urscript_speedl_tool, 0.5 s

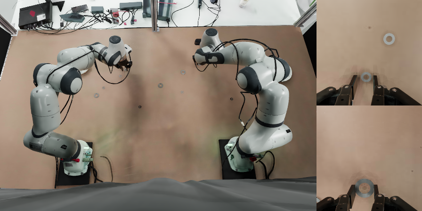R 308 1260 770, 2 100 1, 100 -2 0, 36. L -263 1291 740, -1 100 0, 100 1 4, 31. Camera 1309, 0 95 33, 100 1 0

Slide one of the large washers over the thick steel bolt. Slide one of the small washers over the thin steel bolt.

speedl(in_tool([0.000, 0.000, 0.000, 0.00, 0.00, 0.00]), a=5) # right
rq_move(255) # right
speedl(in_tool([0.001, 0.001, -0.001, 0.00, 0.00, 0.00]), a=5) # left
rq_move(165) # left
